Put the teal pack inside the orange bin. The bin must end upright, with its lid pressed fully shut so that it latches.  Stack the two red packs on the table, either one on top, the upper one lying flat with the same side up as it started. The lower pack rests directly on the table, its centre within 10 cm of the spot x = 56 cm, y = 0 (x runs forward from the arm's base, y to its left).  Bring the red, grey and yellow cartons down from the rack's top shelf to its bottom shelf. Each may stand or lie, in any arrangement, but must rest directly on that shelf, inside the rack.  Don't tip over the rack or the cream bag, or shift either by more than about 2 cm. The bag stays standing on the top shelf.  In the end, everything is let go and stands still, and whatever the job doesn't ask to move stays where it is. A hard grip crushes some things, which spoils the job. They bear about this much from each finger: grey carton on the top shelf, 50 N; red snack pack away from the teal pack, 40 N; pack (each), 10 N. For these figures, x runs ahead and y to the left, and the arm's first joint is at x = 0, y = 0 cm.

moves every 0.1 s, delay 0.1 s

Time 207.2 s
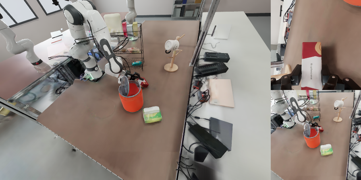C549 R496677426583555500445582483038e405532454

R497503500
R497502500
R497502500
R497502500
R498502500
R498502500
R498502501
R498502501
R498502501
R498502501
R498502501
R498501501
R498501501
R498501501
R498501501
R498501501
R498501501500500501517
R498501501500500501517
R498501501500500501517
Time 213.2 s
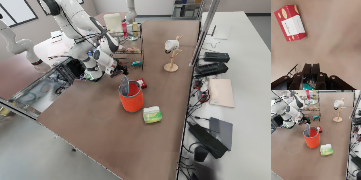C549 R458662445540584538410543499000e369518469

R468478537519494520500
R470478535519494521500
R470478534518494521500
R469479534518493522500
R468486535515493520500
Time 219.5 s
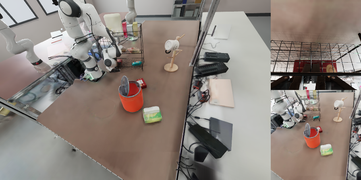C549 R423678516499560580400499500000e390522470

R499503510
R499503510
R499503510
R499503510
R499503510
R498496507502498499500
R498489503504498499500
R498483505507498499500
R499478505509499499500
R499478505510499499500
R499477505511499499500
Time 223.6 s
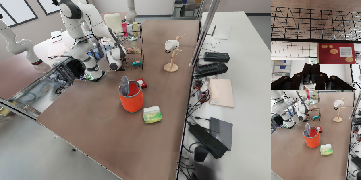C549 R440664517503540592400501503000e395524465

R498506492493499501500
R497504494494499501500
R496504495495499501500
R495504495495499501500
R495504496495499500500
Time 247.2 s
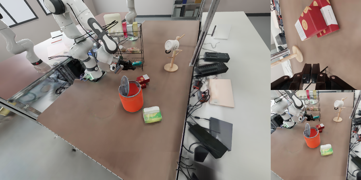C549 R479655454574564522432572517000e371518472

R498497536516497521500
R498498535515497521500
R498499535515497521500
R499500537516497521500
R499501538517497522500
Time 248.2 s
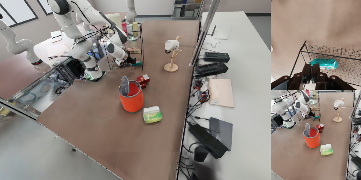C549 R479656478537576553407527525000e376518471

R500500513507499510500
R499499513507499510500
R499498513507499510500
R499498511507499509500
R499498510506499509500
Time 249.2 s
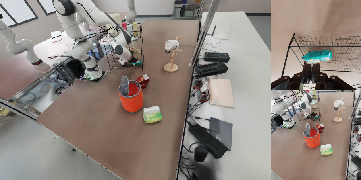C549 R479657486523574563403509524000e384520469

R497496500502500504500
R496495500502500504500
R497495500502500504500
R498496499501500503500
R498497499
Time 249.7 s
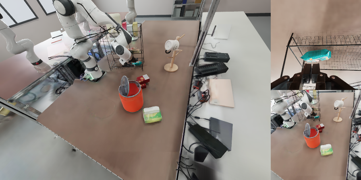C549 R479657487521573565403507523000e385521468

R499498500
hold
hold
hold
R506509506498504493500
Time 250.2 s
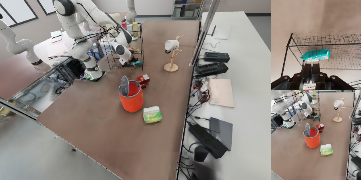C549 R479657486520573565403505524000e385521468

R513519511496508487500
R518529515494510481500
R516537517492511480500
R514543517491510481500
R514547514490510483500
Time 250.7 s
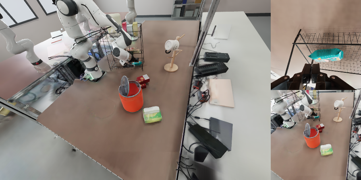C549 R486661492540568561409523535000e388522470

R511547511491506489500
R509548509492503495500
R510538509493502499500
R511530511494501500500
R507522514494501501500
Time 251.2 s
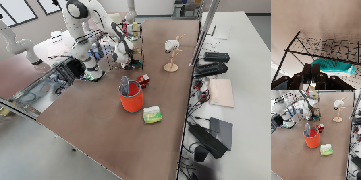C549 R491672498553564556415536540000e400526470

R503518515494500501500
R496515514497501499500
R492514513500501496500
R485501501504499497500
R479488491508497498500
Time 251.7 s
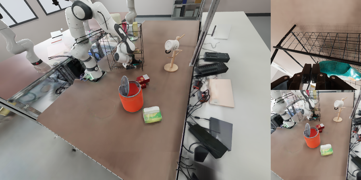C549 R494674505555562557416537541000e404529471

R469482489510494502500
R460479492511492506500
R451484505510489510500
R446489516508487513500
R455494516505490511500
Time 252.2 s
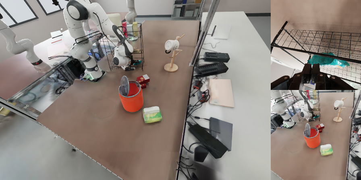C549 R487670504547555569412530537000e401527467

R457497517504491510500
R460498516504492510500
R461499515504492510500
R471499509502494507500
R475499506501495505500
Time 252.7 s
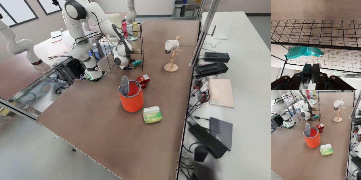C549 R472669512527553580404513524000e399526467

R478499505501496505500
R478499505501496505500
R480499504501497504500
R482499503501497504500
R483499503501498503500
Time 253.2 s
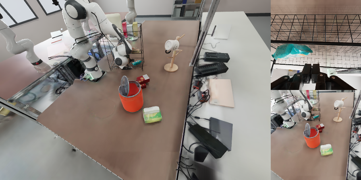C549 R466669515519552583402507518000e399526467

R484500503501498503500
R485500502501498503500
R486501501500498503500
R490501500
R492501499
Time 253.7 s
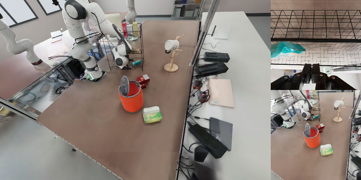C549 R463669517514551585401503515000e399526467

R493501498
R494501498
R494501498
R494501498
R495501498
R496500498
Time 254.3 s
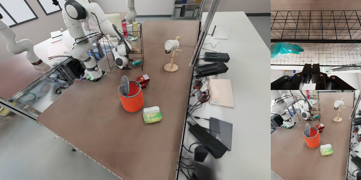C549 R462669517513551585401502514000e399526467

R498499498
R499499499
hold
hold
hold
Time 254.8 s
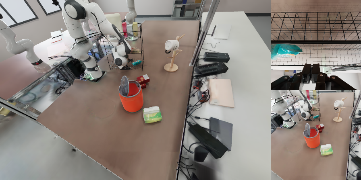C549 R461669516514552585401502515000e398526467

hold
hold
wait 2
R500509506498504501500
R499517511496508502500
R498523517495511503500
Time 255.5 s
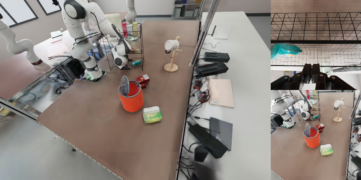C549 R461670516515553584401502516000e398526468

R496527520494512504500
R497521516496508502500
R499515510498504501500
R509510502
R519508497
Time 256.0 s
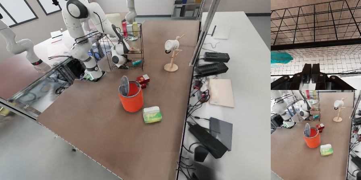C549 R459675522520558579403499526000e398526471

R527507495
R532508494
R525509495
R517510497
R509510498
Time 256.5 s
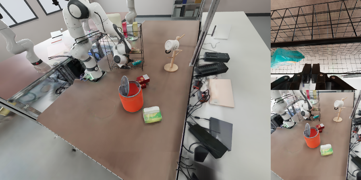C549 R465674520523558578404501527000e400526470

R506510499
R506511490499504502500
R506512481497507502500
R506509476496509502500
R507504476496511502500
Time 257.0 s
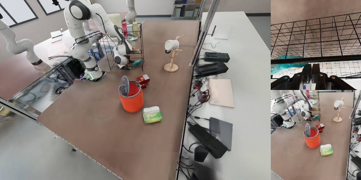C549 R466677518523559577404500529000e402528470

R509500478496512502500
R509497480496512502500
R507495487497509501500
R504493493498506500500
R497481492499504499500
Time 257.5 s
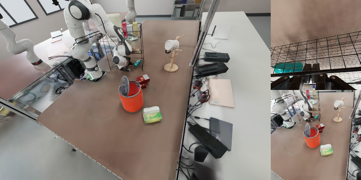C549 R470680509529565570408499539000e401527469

R492471489500503499500
R495466486500501498500
R500463485500500496500
R509470489501499495500
R513478495502498495500
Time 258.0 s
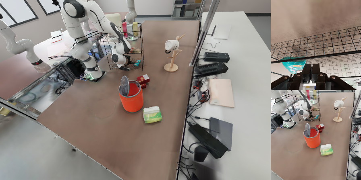C549 R471673504531566568409501541000e395524469

R514485499503497495500
R511490502503498497500
R511493502503498497540
R511495502503498497540
R511496502503498497540
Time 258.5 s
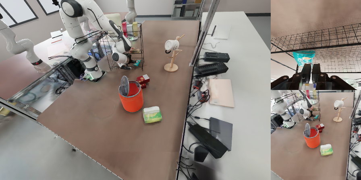C549 R475669502533565569408505539006e393523469

R512498502503497497540
R511498502503497497540
R511499502503497497540
R510499502503497497535
R507499502503498497529
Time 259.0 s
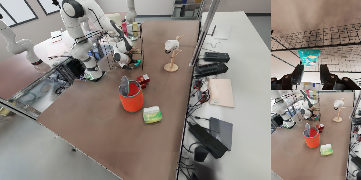C549 R479669502533564569408507538038e395524469

R505499503503498498523
R503499503502498498516
R502498503502498498510
R501498503502498498500
R501498503502498498500
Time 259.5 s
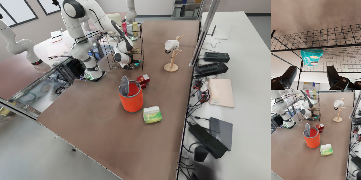C549 R480669502533564570407507537064e396525468

R501499503502499498500
hold
hold
hold
hold
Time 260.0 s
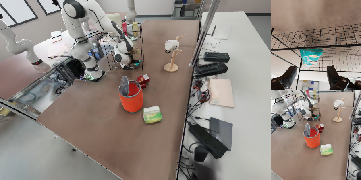C549 R480669503533562571407508536064e397525468

hold
hold
R506507507500503500500
R509513513500504500500
R508516515500504500500
R507520516499503501500
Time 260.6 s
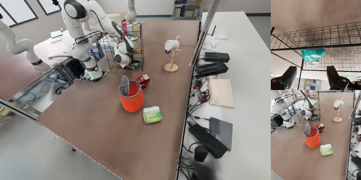C549 R482669504535560571408508539064e398526468

R507522513498502501500
R506521510497502501500
R505518507496502501500
R504516506496501502500
R502515505496500502500
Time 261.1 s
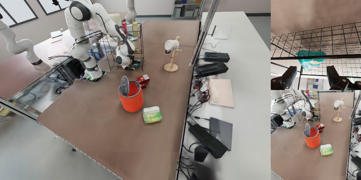C549 R484675508538559571409508542064e404529468

R502514505497500501500
R502515505497500501500
R501515505497500501500
R500513504497500502500
R500510504496500502500
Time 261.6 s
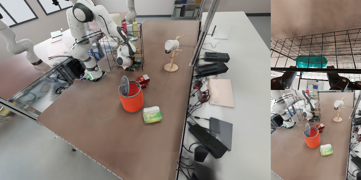C549 R485678509538559571409508541064e407531467

R500507503496500501500
R500505502496500501500
R499505502496500501500
R498505502497500501500
R498504502
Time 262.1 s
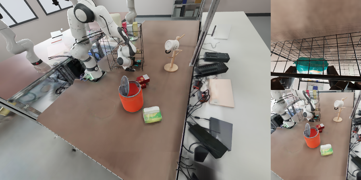C549 R486679509538560571409508541064e409532467

R499503502
R499502500
hold
hold
hold
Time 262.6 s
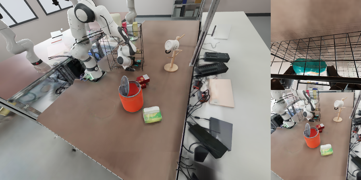C549 R485680510537562570409508541064e409532468

hold
R500499499500501500487
R500499499500501500487
R500499499500500500489
hold
hold
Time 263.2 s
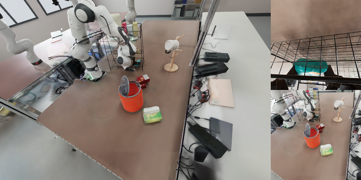C549 R485680510537562569409508542051e409532468

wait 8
R492491492
R485483485
R477471473498498503500
R472459466498496504500
R471449460497495505500
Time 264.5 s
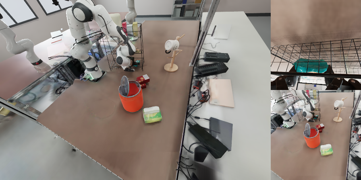C549 R482679505534564569408508538051e405530467

R470443458497496505500
R472447460498498505500
R473454462499500505500
R474461465500500505500
R480471478501501504500
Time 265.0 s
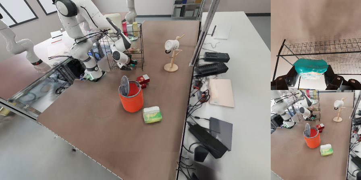C549 R474664487526571566405506532051e387521468

R482469471500501505500
R482464463498501506500
R491456452495503508500
R503448446492505509500
R521446449488507510500
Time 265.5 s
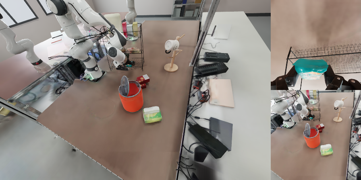C549 R469655470521577560405502532051e377519468

R534447455485509511500
R538455466486509511500
R538463474488508510500
R535471478489507510500
R525481484493506508500
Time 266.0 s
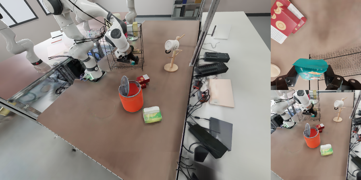C549 R480638453518590540408500540051e372518470

R526484484494506509500
R528484481493506510500
R532481478491507510500
R527484484494505508500
R528483484494505509500
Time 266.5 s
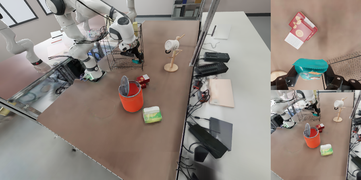C549 R489631445514595526411500546051e376518469

R529482482492506510500
R534479478490507510500
R528484485493506508500
R528484484493506509500
R528483481491506510500
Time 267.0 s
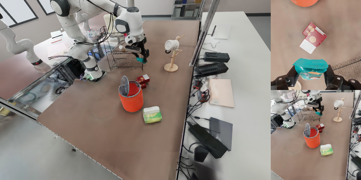C549 R499623436508599511415501552051e384521466

R530481479489506511500
R529478473486507513500
R527476468484507514500
R518477463482507515500
R510479460481506516500
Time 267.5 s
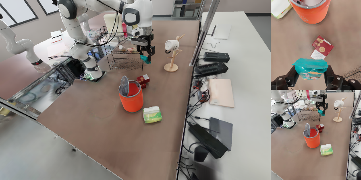C549 R507615424496600491418501557051e395525463

R506487472487505512500
R497490475488504512500
R490491477488503512500
R485491477488503512500
R490493487492502509500
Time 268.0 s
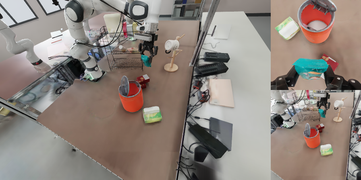C549 R506610411481594472420502560051e403529461

R491494490494502508500
R491494491494502507500
R491495491494502507500
R491496493495502507500
R493496496496502506500
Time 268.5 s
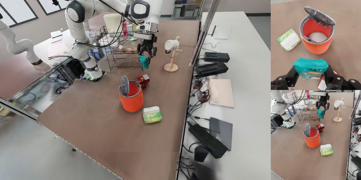C549 R502608405475590464420502560051e404530462

R494497497496502505500
R494497497496502505500
R494497497496502505500
R494497498497502505500
R496498501498502504500
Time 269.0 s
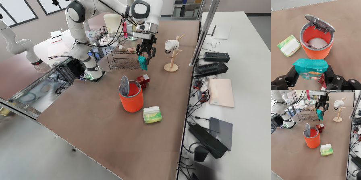C549 R499607402471587459420502560051e405530462

R498499503499502504500
R499499504499502503500
R499499505500502503500
R500499505
R500499505
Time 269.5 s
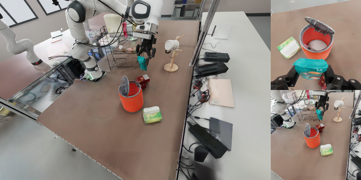C549 R498606401469585458420501560051e405530462

R501500504
R502501503
R501501502
hold
hold
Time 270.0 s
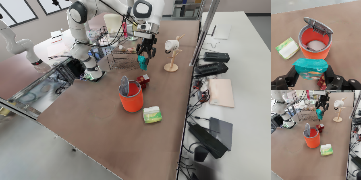C549 R499606402467584458421500561051e407532462

hold
hold
R499500502
R499500502
hold
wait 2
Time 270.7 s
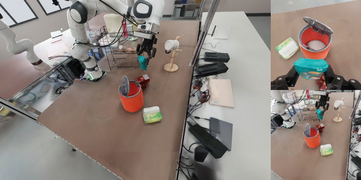C549 R499606402467584458421499562051e407532462

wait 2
R489502488496499503500
R480504476492499506500
R473506468489499508500
R468508463487499510500
R467509463486498510500
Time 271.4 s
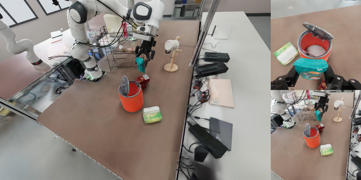C549 R494607396462581454422499562051e407532462

R468508465485498510500
R470513466486498508500
R472517467487497507500
R477518471490497505500
R482527476494497502500
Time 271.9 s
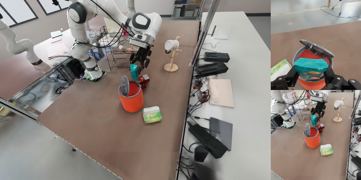C549 R482612383452568444423498564051e407532461

R487535480497496500500
R491532485498496499500
R491537485501496496500
R491541484504497494500
R493533486504497494500
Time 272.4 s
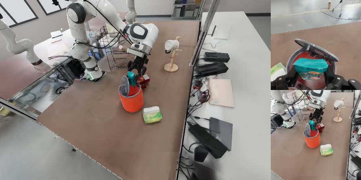C549 R477623377452567444423498563051e407532460

R491536488507498492500
R492540491511498490500
R491544494514497487500
R489545494516497487500
R491530498512496490500
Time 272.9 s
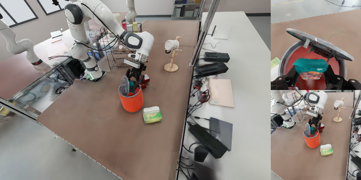C549 R474637372459578452423500564051e405532456

R494516501507496494500
R498506506504496496500
R501502509503496498500
R500501508502496498513
R500501507502495499513
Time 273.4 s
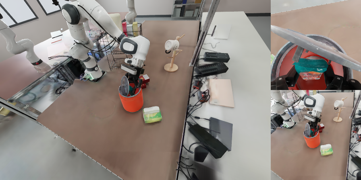C549 R472643370464583457423500564051e403531454

R499501506502496499511
R499501504
R499501502
hold
hold
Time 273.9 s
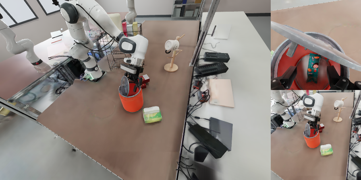C549 R472643372467584458421499561064e401530455

R500501498
R501501498
R501500498
hold
R507482504501500499460
